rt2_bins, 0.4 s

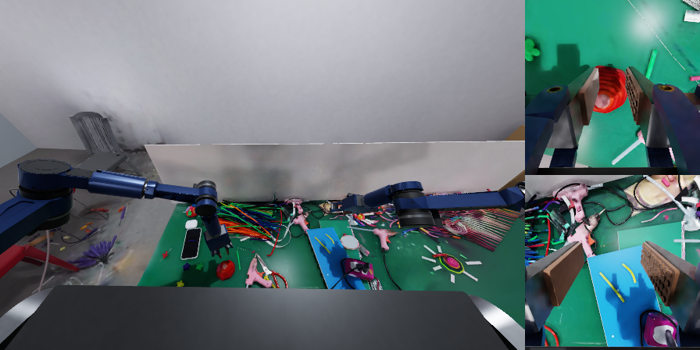R 449 -329 218, 42 11 -90, -8 -98 -16, 52. L 322 165 76, 1 -1 -100, 45 -90 2, 25. Base. Camera 16 -1 822, 74 0 -67, 1 -100 1

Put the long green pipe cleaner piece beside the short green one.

0 128 128 128 128 128 128 78 128 84 144 130 129 90 167 128 128 128
